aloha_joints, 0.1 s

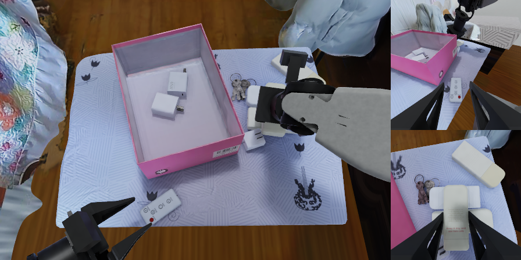R joints -26 -39 64 80 -95 -12 -52, 564 -234 40, 46 -16 -88, -32 -95 1, 49. L joints -9 39 -38 -92 17 -10 24, 379 72 90, 43 -83 -35, -89 -46 0, 50. Torso joints -163. Base. Camera 320 -25 551, 39 -5 -92, -16 -99 -1
[-0.155, 0.686, -0.671, -1.602, 0.300, -0.181, 0.424, 0.56, -0.457, -0.680, 1.118, 1.396, -1.660, -0.206, -0.909, 0.54, -0.163, 0.000, 0.000, 0.000]

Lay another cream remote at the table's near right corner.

[-0.155, 0.686, -0.671, -1.602, 0.300, -0.181, 0.424, 0.58, -0.457, -0.693, 1.114, 1.447, -1.677, -0.216, -0.940, 0.07, -0.163, 0.000, 0.000, 0.000]
